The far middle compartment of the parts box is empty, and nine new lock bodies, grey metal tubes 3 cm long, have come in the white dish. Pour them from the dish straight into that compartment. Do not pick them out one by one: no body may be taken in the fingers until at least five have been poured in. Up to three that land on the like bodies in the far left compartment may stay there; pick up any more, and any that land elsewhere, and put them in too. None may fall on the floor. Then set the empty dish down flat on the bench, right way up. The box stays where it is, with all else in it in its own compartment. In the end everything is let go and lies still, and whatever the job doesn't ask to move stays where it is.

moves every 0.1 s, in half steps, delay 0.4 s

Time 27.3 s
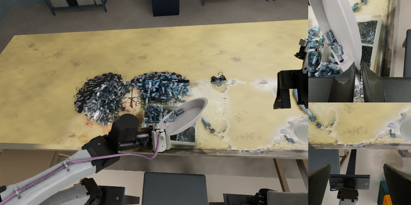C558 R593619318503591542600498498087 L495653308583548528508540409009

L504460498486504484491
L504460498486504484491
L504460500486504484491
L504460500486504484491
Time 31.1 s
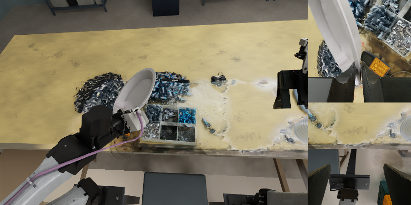C558 R593619318503591542600498498087 L460640324540554574543560432009

L398544506499468528492
L398546502497468529492
L395546500497468529492
L399544498497470529492
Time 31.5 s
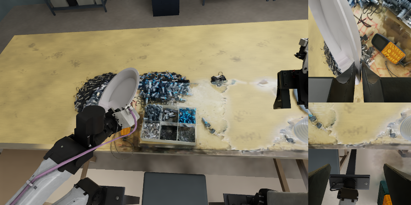C558 R593619318503591542600498498087 L446643327523556580547565441009

L399546496497470529492
L398546492495470529492
L400546490493470529492
L402548488491470529492
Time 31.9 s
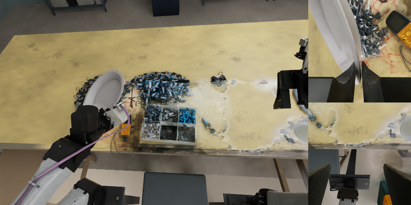C558 R593619318503591542600498498087 L433647329506558581550569447009

L402552486489468529492
L403558481487468528492
L402562475485468528492
L402562473483470528492
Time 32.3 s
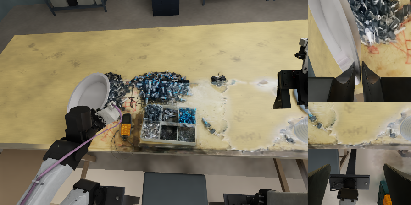C558 R593619318503591542600498498087 L418651330487557581551574456009

L406560471481470528492
L409564466479470529492
L411566462479470527492
L412568458477470527492
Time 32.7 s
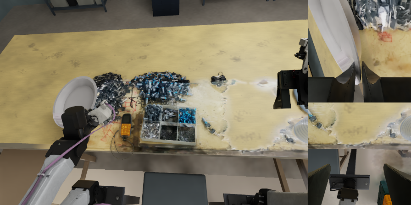C558 R593619318503591542600498498087 L404656330469557576550578462009

L416572456475470525492
L420574453475470525492
L430570450475472523492
L433574444478478519492
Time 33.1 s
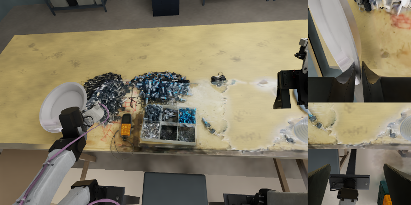C558 R593619318503591542600498498087 L390663329453556568548581466009

L439572443481484512492
L455564445481488508492
L472564453482496504492
L481560462486500504492
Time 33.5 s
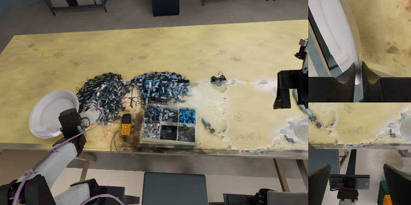C558 R593619318503591542600498498087 L379671328440555559545583468009

L485562461486500502492
L495554460484500500492
L500548464486500500492
L500542468488500501492
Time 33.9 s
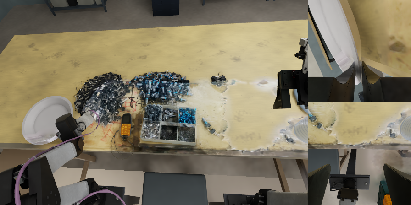C558 R593619318503591542600498498087 L372676324436554555544584469009

L500544468488498501492
L504546463486498502492
L504540465488498501492
L504538465488498501492
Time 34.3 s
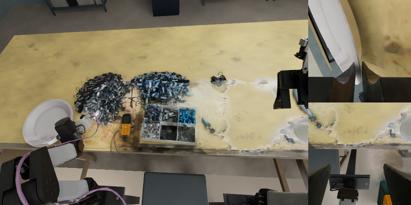C558 R593619318503591542600498498087 L369681323436554555544584468009

L504538465488496501492
L506538465488496499492
L506532463488496499492
L506524465490496501492
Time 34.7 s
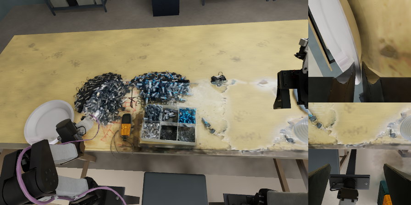C558 R593619318503591542600498498087 L369684323437554555543584467009

L506522467490496501492
L506522467490496501492
L506524465490496501492
L505518471492496501492
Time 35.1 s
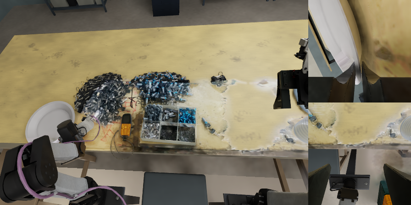C558 R593619318503591542600498498087 L369686323437555555543584466009

L502510480494496501492
L500510486
L503508490
L503508492
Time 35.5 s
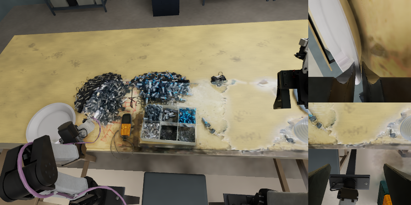C558 R593619318503591542600498498087 L369688321436555553543583465009

L503508494
L503508494
L503506494
L503506496
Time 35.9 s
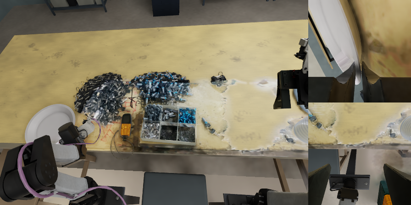C558 R593619318503591542600498498087 L369688320435555552542583464009

L503506496
L503506496
L503506496
L504506498
L504506498
L504506498
L502506498
L502504498
L502504498
L502504498
L502504500
L502504500
L502504500
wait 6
L502502498500500500516
L502502498500500500516
L500502500498500500512
L497496508
L497494508
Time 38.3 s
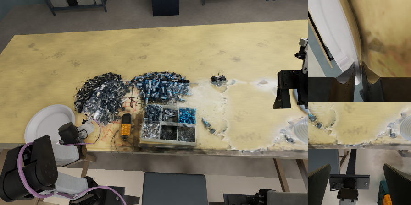C558 R593619318503591542600498498087 L369688319435556552543583464011

L497494508
L506488501502502502511
L515482494502502502511
L521480487502502500516
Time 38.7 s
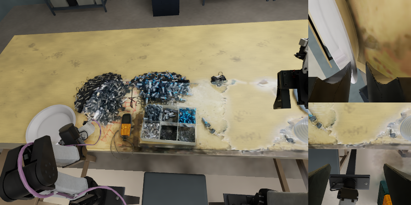C558 R593619318503591542600498498087 L370689318435556551543583464022

L525478487502502500511
L536460482504502502511
L550444476504502502506
L544412483510502503500
L528380501519500508500
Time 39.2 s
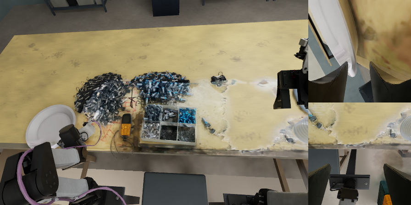C558 R593619318503591542600498498087 L371687315434557549544582464037

L505346524528498513500
L491362545532498514500
L488354550532500514500
L490390537523500511500
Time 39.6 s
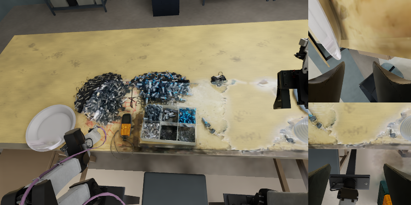C558 R593619318503591542600498498087 L381686304439566543547574453045

L491406539523502511500
L490422537523502511500
L492432533519502510500
L492432533519504510500
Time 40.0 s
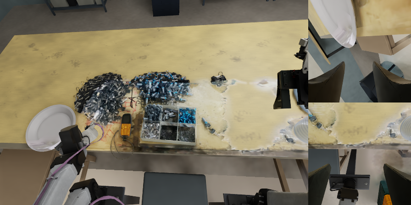C558 R593619318503591542600498498087 L382674304438564544547576456045

L492432533520504512500
L493442529517504510500
L496462519509502507500
L497480508
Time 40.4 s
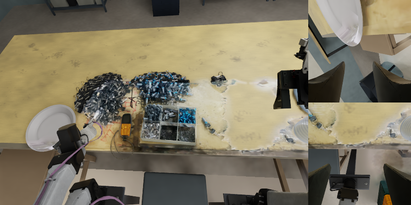C558 R593619318503591542600498498087 L382671305437563546547578459045

L498490504
hold
hold
hold
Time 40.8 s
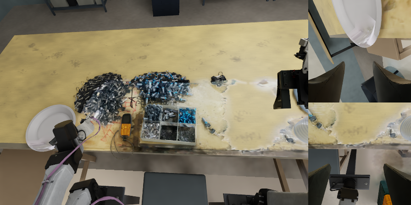C558 R593619318503591542600498498087 L381664309435557551544582464045

hold
hold
hold
hold
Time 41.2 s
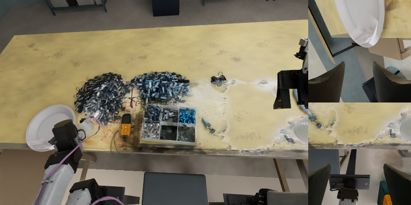C558 R593619318503591542600498498087 L381663309435557551543582463045

hold
hold
hold
hold
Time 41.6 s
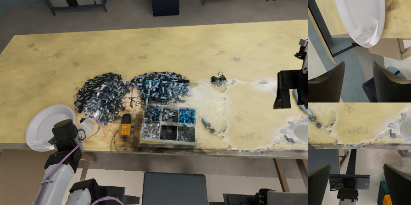C558 R593619318503591542600498498087 L381663309435557551543582464045

hold
hold
hold
hold
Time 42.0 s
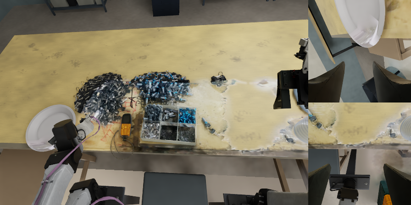C558 R593619318503591542600498498087 L381663309435557551543582463045

done
